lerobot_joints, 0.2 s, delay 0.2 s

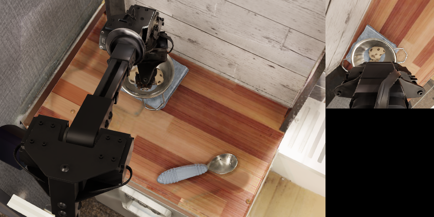R joints 15 22 7 4 60 71, 355 90 73, 1 1 -100, -85 -52 -1, 43. Camera 26 -118 864, 33 18 -93, 47 -88 0
{"j1.pos": 15.3, "j2.pos": 21.6, "j3.pos": 7.0, "j4.pos": 3.8, "j5.pos": 59.8, "j6.pos": 71.1, "grip.pos": 88}

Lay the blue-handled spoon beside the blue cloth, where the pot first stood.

{"j1.pos": 8.4, "j2.pos": 12.4, "j3.pos": 19.3, "j4.pos": 3.9, "j5.pos": 56.7, "j6.pos": 61.6, "grip.pos": 88}
